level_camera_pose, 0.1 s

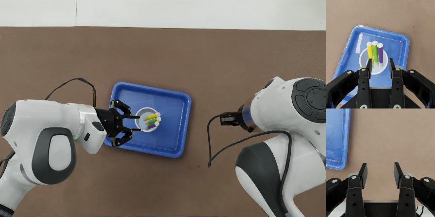R 231 638 58, 0 100 0, 100 0 6, 46. L -74 677 53, 64 77 3, 6 -1 -100, 36. Camera 865, 2 99 15, 100 -2 0
R558659265500600500600500506046 L481669263564577503506499400036

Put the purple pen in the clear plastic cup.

L465662262561579504506500400036
